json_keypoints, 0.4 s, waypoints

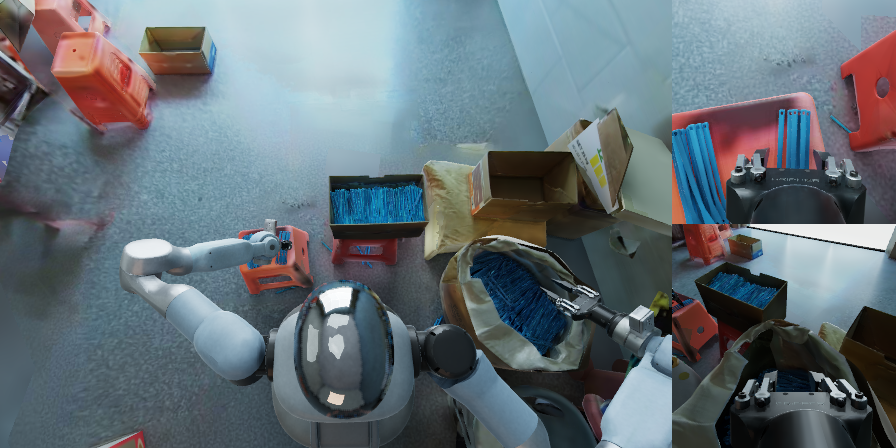R 153 -589 700, 62 39 -68, 53 -84 0, 41. L 385 235 332, 26 -3 -97, -12 -99 0, 58. Camera 46 3 1677, 30 1 -95, -2 -100 -1
{"right": {"points": [78.6, -636.1, 781.6, 136.3, -563.5, 699.6, 169.0, -615.0, 699.6]}, "left": {"points": [353.9, 238.6, 447.9, 380.5, 196.2, 332.0, 389.7, 273.8, 332.1]}}

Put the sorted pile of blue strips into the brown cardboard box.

{"right": {"points": [78.9, -636.2, 781.9, 136.5, -563.2, 700.0, 169.5, -615.6, 699.9]}, "left": {"points": [353.7, 237.2, 439.8, 380.5, 193.9, 324.1, 389.9, 272.9, 324.1]}}
